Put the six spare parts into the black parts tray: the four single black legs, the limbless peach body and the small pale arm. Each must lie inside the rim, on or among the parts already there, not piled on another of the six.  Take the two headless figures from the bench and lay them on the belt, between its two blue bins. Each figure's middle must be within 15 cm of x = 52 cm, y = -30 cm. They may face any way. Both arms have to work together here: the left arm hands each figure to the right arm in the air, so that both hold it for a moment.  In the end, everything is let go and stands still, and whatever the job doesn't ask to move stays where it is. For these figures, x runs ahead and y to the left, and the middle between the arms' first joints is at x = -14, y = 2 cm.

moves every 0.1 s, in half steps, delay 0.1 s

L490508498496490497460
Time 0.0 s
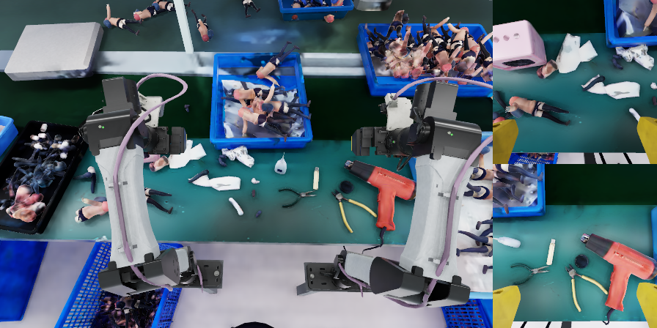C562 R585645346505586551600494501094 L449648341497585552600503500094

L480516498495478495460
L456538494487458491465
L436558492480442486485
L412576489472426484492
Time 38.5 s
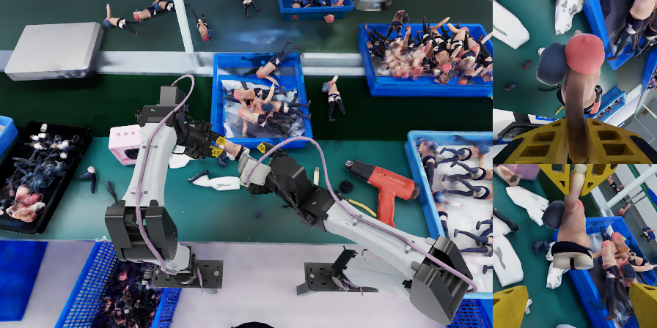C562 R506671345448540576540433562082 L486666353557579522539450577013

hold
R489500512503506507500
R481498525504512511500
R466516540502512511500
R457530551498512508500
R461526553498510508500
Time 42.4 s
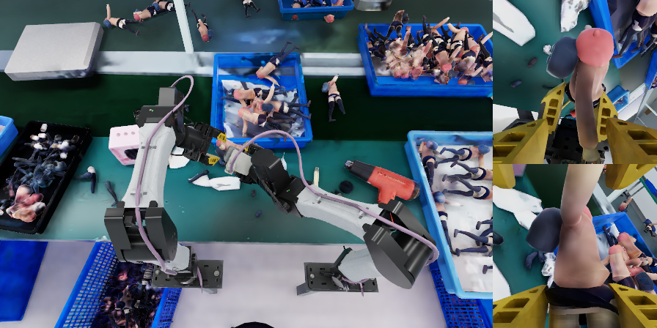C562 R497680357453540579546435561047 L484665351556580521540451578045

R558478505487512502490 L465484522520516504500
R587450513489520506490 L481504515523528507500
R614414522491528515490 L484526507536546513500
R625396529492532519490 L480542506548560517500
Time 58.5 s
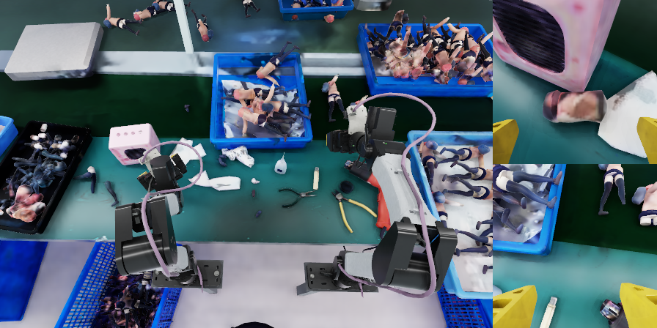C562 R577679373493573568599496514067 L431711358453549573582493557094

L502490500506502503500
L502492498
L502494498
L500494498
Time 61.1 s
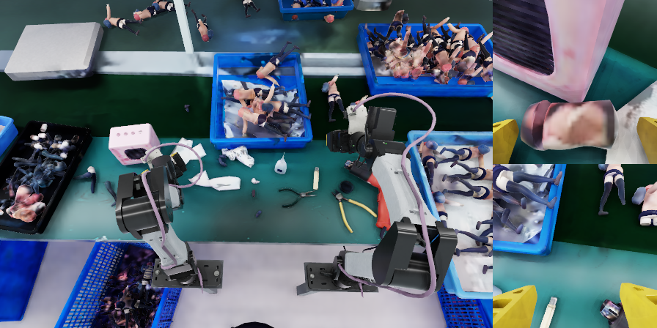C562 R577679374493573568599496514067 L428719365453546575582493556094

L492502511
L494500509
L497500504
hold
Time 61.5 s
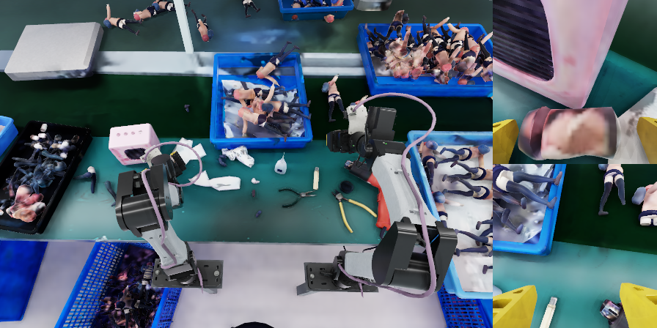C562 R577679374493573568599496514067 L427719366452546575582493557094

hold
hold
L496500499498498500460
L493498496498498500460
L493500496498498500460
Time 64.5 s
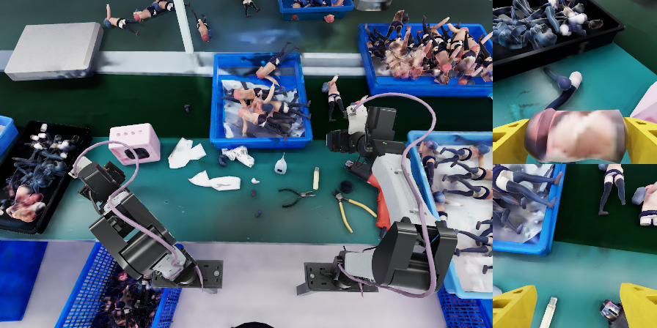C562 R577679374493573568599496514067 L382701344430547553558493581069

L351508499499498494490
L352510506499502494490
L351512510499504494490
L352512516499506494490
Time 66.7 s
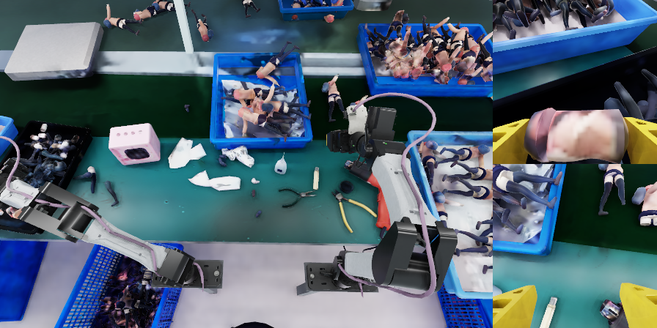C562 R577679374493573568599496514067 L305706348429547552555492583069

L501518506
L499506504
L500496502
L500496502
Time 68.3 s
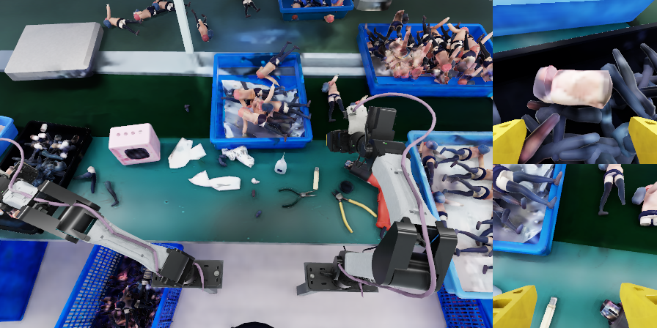C562 R577679374493573568599496514067 L315707344433558546547486587081

L669470511490440439500
L669494509485440442500
L664506495478436445500
L645516490476442457500
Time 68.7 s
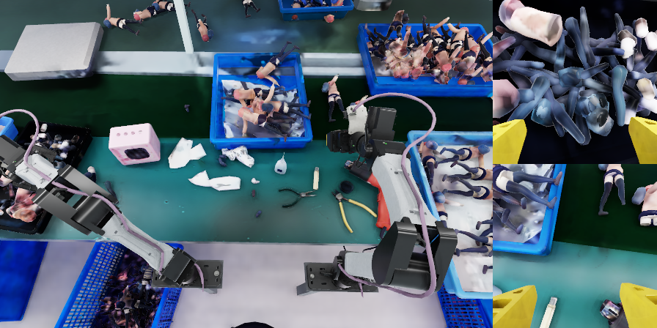C562 R577679374493573568599496514067 L339700353442575531524480595081

L629520489476448467500
L598522487478460477500
L573528480481468484500
L542524472483476491500
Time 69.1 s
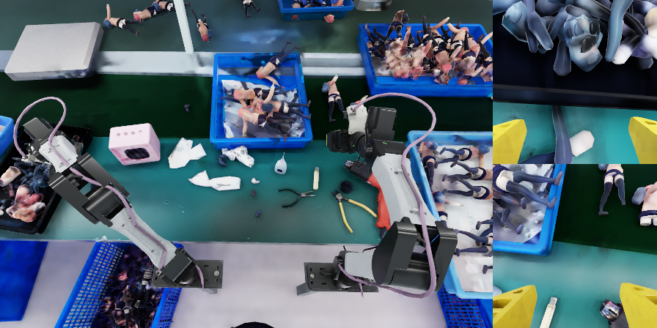C562 R577679374493573568599496514067 L358705358452587514505487599081

L519522465487480495500
L509512465488484498500
L506506471490488498500
L505500474490490498500
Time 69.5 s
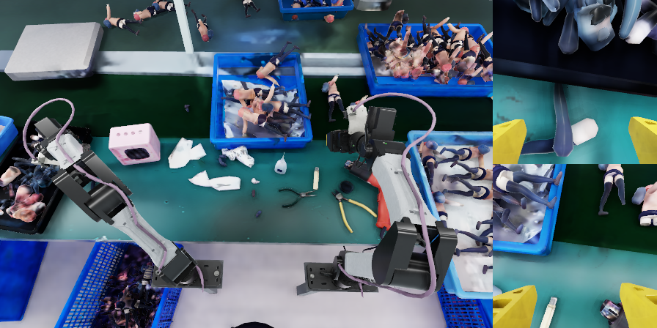C562 R577679374493573568599496514067 L361708358454588509499490599081

L505500476490492498500
L505498476490492498500
L505500476490492498500
L504498480492492498500
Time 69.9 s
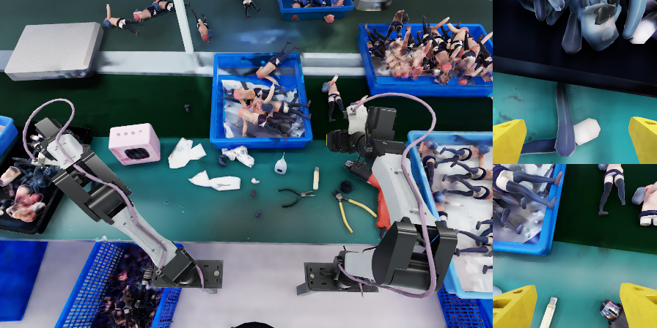C562 R577679374493573568599496514067 L361709357454589507497491600081

L503498486494494499500
L500496492
L498494498
L498494502
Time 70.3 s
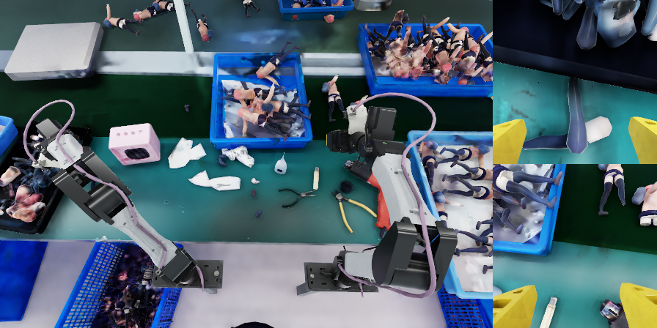C562 R577679374493573568599496514067 L362709355455589502494495600081

L495494503
L497494504
L497496504
L498498502
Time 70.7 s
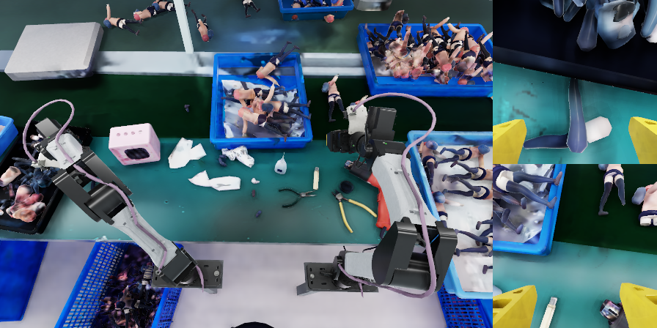C562 R577679374493573568599496514067 L362709355455589502494494600081

hold
hold
L497498504502502502460
L495498507504502503460
L493508507504504503472
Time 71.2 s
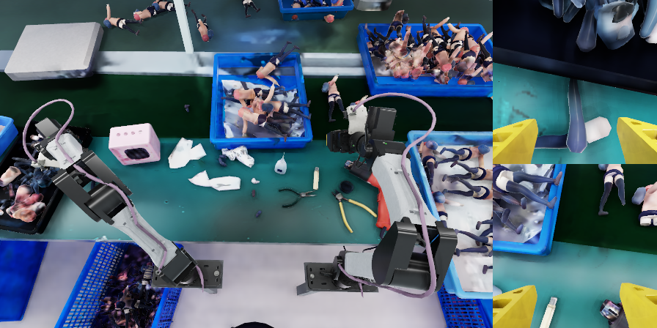C562 R577679374493573568599496514067 L362709355454589502494494600052

L490518508504506503492
L489534506502508500500
L491552502501510496500
L496566501497510493500
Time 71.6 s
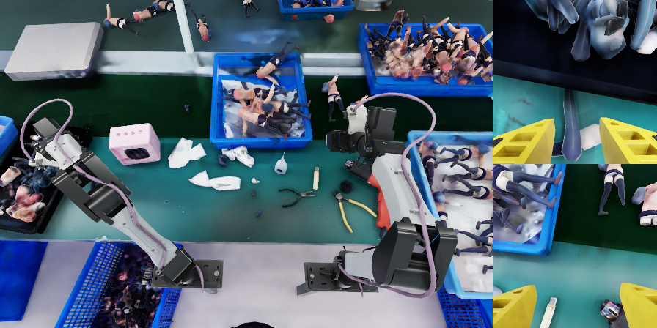C562 R577679374493573568599496514067 L359708356452587505495492600035

L500574498498510491500
L504566501498510491500
L506556501497508493500
L504542503499508494500
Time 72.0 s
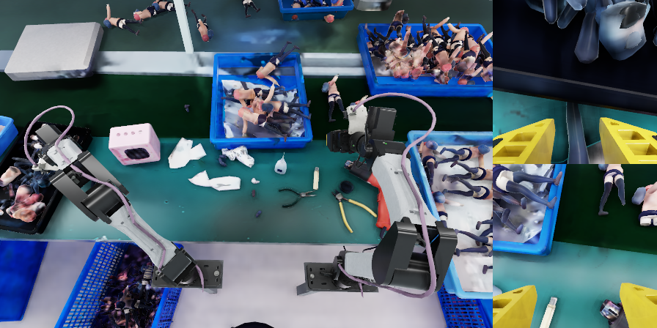C562 R577679374493573568599496514067 L358715355453588505497493600035

L506538501499506494500
L508534500499506494500
L510532500499506494500
L510530500499506494500
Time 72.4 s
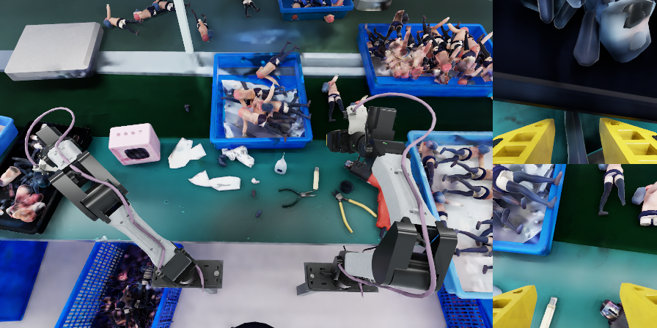C562 R577679374493573568599496514067 L357716355454588505497492600035

L513530498497506493500
L513530498497504493500
L513532498497504493500
L511528498497504495500
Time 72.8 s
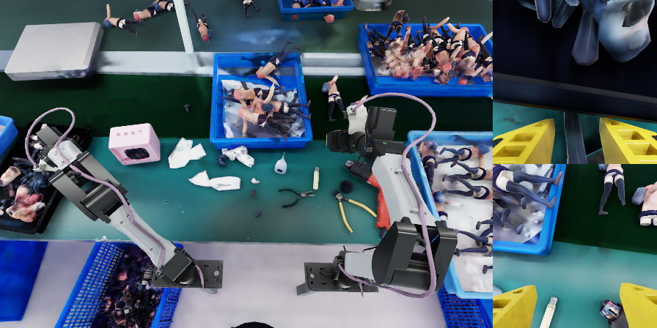C562 R577679374493573568599496514067 L357717355454589506498493600035

L508518500
L504506503
L499496504
L499496504
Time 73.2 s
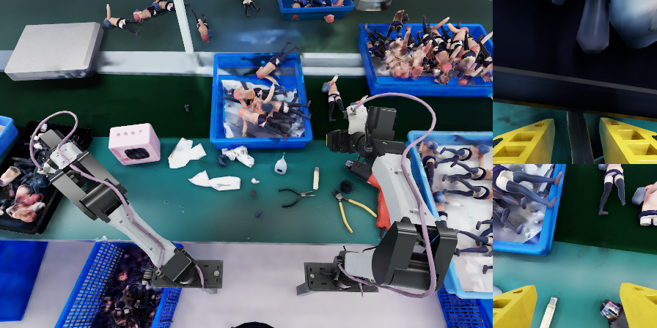C562 R577679374493573568599496514067 L359720355456590505499494600035

hold
hold
hold
L500498500500500500465
L500498500500500500465
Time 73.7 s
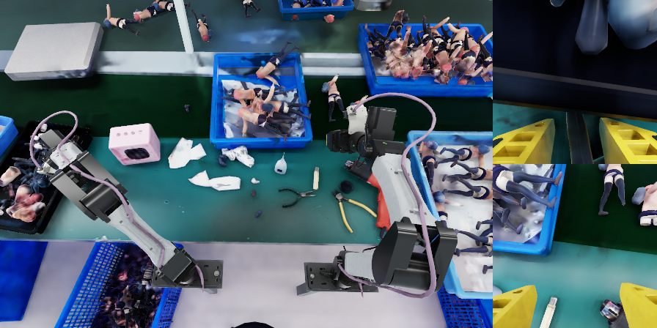C562 R577679374493573568599496514067 L359720355456590505500494600025

L500498500500500500485
L500498500500500500485
L500498500500500500485
L500498498
L502498498500498498490
L514492492499498496490
L524482490497498495490
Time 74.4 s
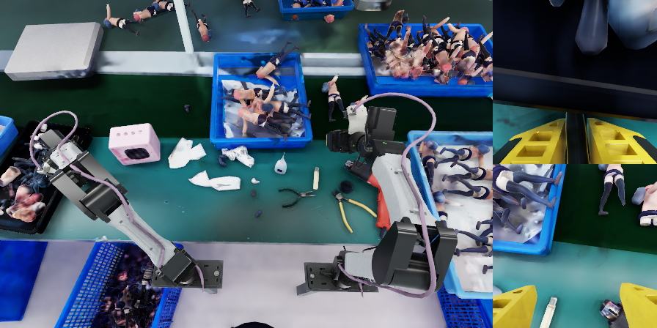C562 R577679374493573568599496514067 L359720355456590505500494600015

L543454486493502493490
L563424482492506490490
L537380489497516495490
L500346500504526503490
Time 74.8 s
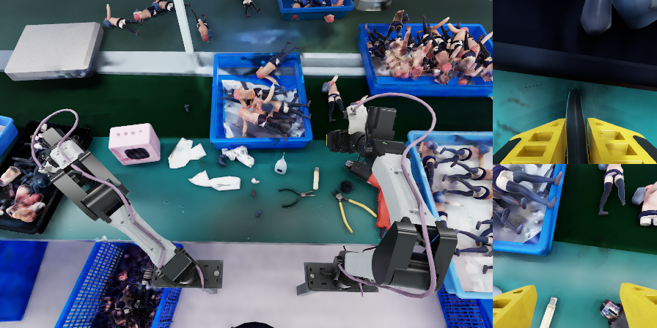C562 R577679374493573568599496514067 L363717353460591503501497600015

L439370490507536505490
L398406470507542505490
L379454450503544505490
L377498449500548502490
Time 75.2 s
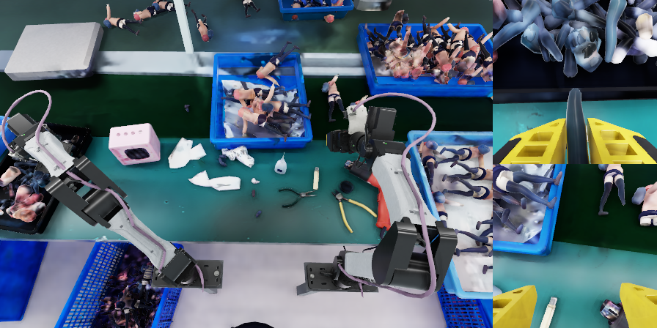C562 R577679374493573568599496514067 L352695353455588516517491598015

L397530465498546502490
L410534482499542506490
L436540492501532506490
L452544495503524505490
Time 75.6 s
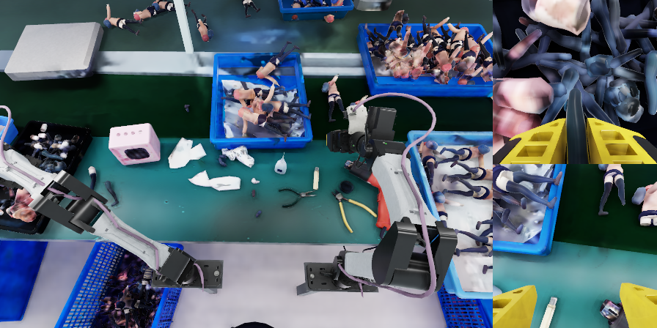C562 R577679374493573568599496514067 L332700344455587522532492594015

L476546499502516502490
L479542504504510503490
L483528505503506505490
L487524502
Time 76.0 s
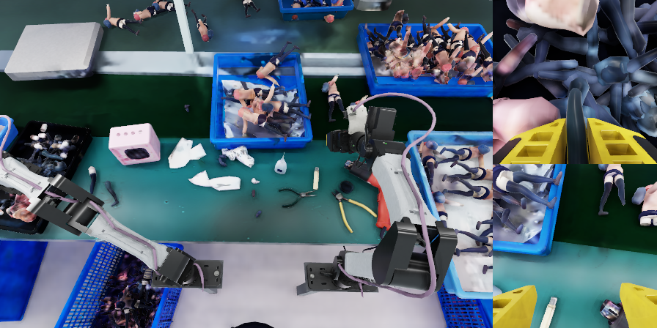C562 R577679374493573568599496514067 L329707343458587525540493592015

L490520500
L492516498
L490508500
L492508500
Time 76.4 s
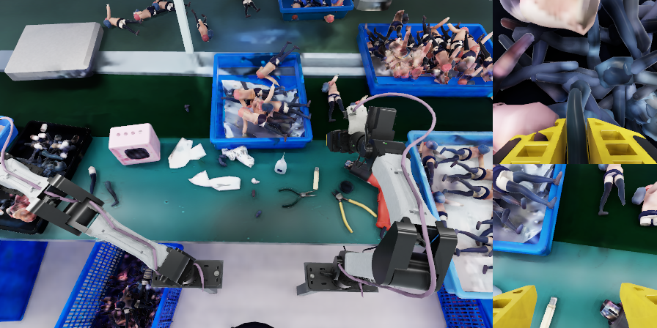C562 R577679374493573568599496514067 L328709343457587525541493591015

L492508498
L494508499
L494508499
L498508500
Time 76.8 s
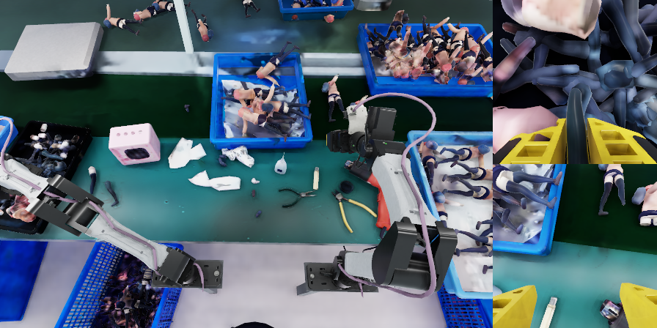C562 R577679374493573568599496514067 L328709343457586526541493591015

L500504502
hold
hold
hold
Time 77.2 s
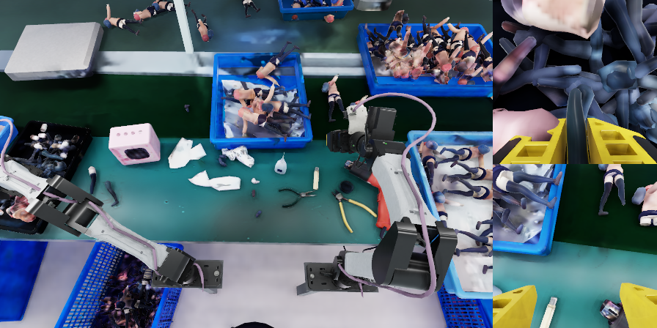C562 R577679374493573568599496514067 L327709343457586527541492591015

L504502499500500498537
L507504497499500496537
L506488499500502498528
L504470499500502500500
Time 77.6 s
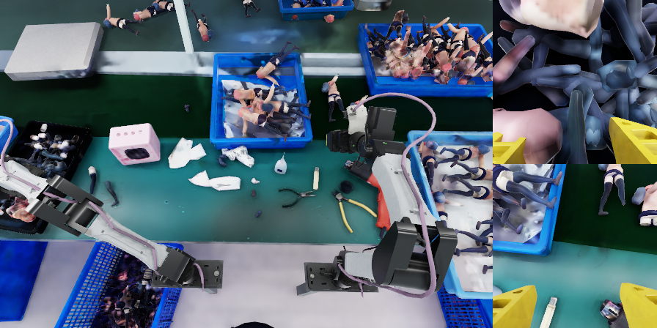C562 R577679374493573568599496514067 L327710343457586527541492591051

L508426502506510513500
L511382506511516527500
L570394495513530529500
L616404488516542534500
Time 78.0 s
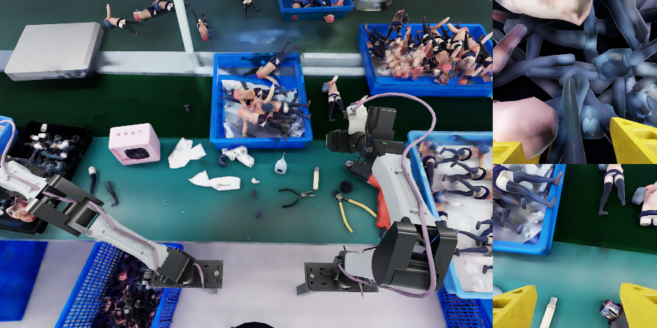C562 R577679374493573568599496514067 L331709342459586529545492589051

L649428486515550536500
L643444497518556542500
L636458502520558545500
L640468505520560543500
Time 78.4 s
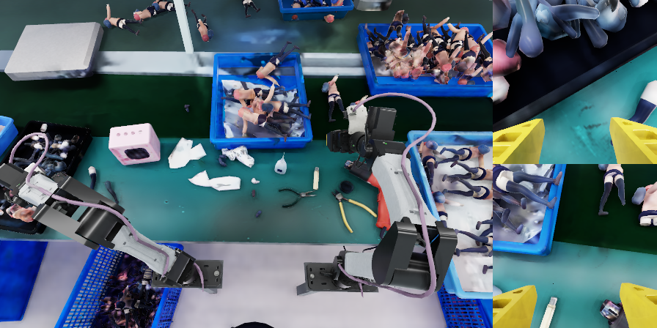C562 R577679374493573568599496514067 L359707334461583541564492576051

L629466507520558543500
L618462509522554543500
L591474514519544536500
L572488516517536530500
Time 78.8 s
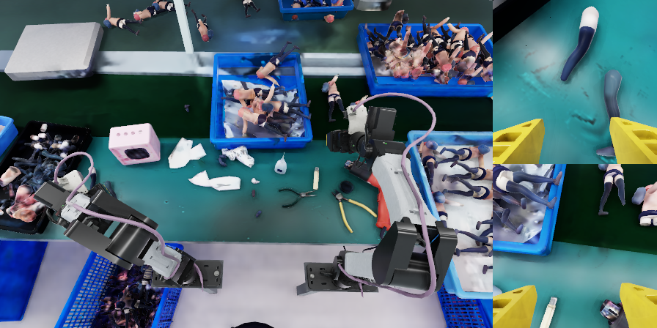C562 R577679374493573568599496514067 L384710329465575556582496557051

L538494524512526521500
L518498524509518514500
L499482524508510512500
L496482520506506509500
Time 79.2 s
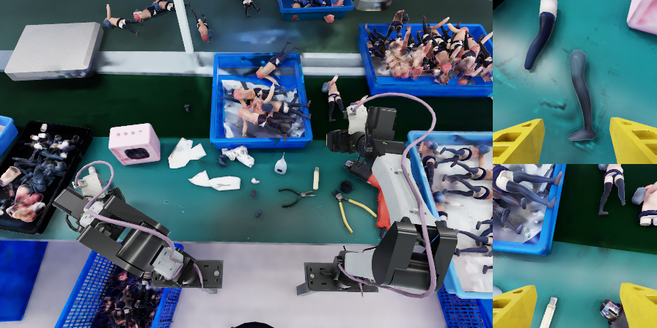C562 R577679374493573568599496514067 L391713330467571562588500547051

L500486512505504505500
L500488510505504505500
L500490508504504503500
L503490507
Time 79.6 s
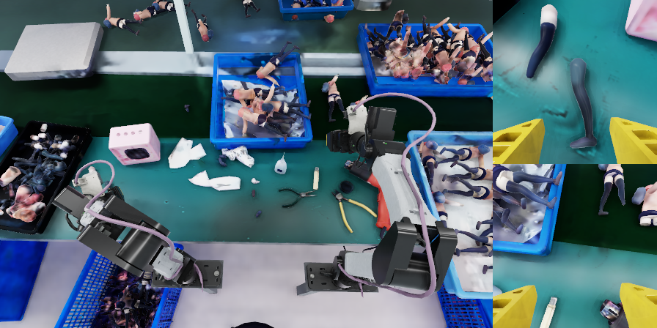C562 R577679374493573568599496514067 L391712331466569564589502546051

L503492507
L503492505
L501492504
L500494502
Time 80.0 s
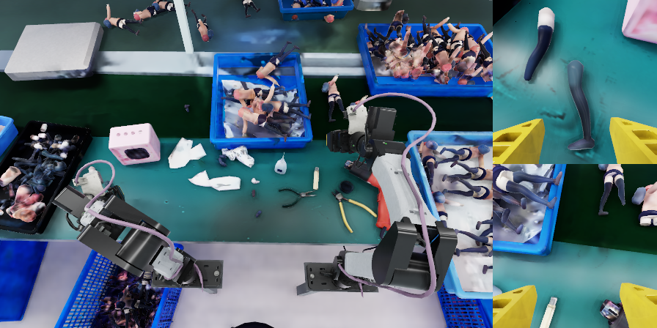C562 R577679374493573568599496514067 L391712331467569565589501545051

L500494502
L498494502
L498494500
L498494500
L498494500
L498494500
L498496500
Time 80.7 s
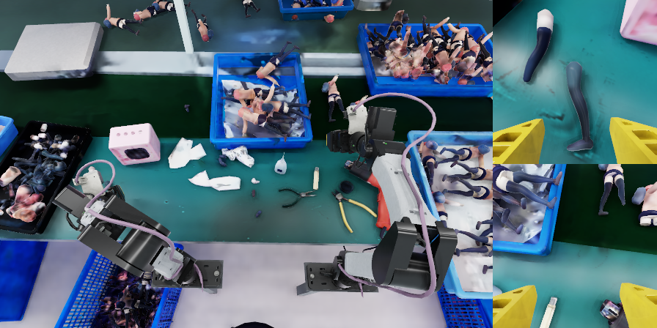C562 R577679374493573568599496514067 L391711332467569565590501544051

hold
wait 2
L488502508502478502500
L476504518503456505500
L480518529503454505500
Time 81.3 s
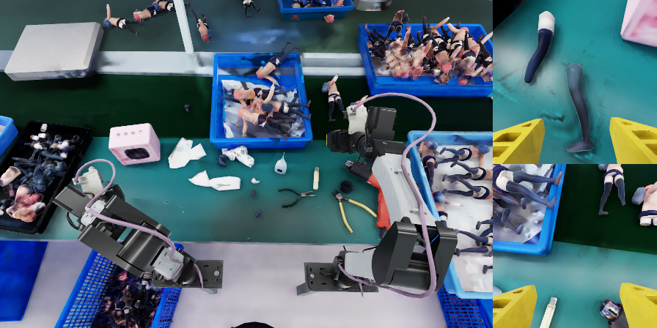C562 R577679374493573568599496514067 L391711333465568564588502547051

L484534528504458503500
L478548516502468500500
L478558506498474498500
L480552500496482497500
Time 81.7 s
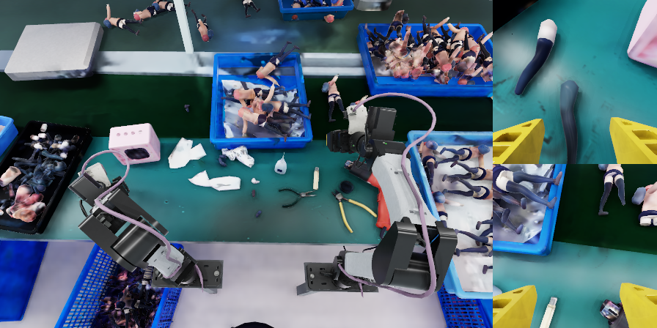C562 R577679374493573568599496514067 L391715339456567560582502558051

L484542501498486500500
L488534500498490500500
L490528498498492500500
L493522496498492500500
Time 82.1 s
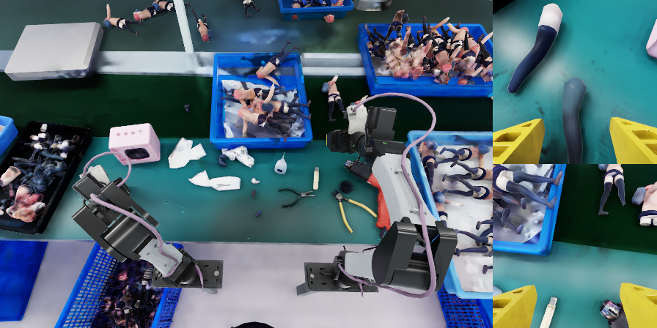C562 R577679374493573568599496514067 L389719340454568557579502561051

L493518496498492500500
L495516495498492500500
L495518495498494500500
L497518495498494500500
